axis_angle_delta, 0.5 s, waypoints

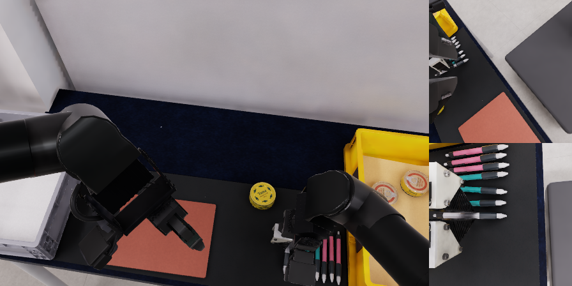R 519 -154 38, 14 -1 -99, 3 100 -1, 10. L 407 62 290, -2 -38 -92, 63 71 -31, 25. Camera 167 -16 1001, 54 9 -83, 16 -99 0

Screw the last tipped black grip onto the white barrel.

right position: 0.0 0.1 -2.1; rotation: 0.76 0.06 -0.64 0.1; gripper: 0.0
left gripper: 2.6
